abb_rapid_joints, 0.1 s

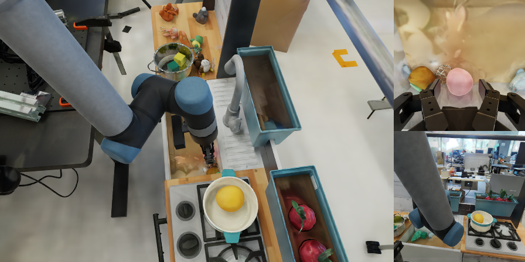R joints -209 -27 97 -170 -87 147, 641 -186 -49, 17 -4 -98, -8 100 -5, 58. Camera 580 -488 669, 3 46 -89, 100 -5 1
MoveAbsJ [-208.8,-27.4,97.2,-169.5,-87.3,146.6], vmax, fine, tool0;
g_MoveTo 58.4;

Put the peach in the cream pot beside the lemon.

MoveAbsJ [-208.6,-25.8,96.1,-170.1,-87.4,146.7], vmax, fine, tool0;
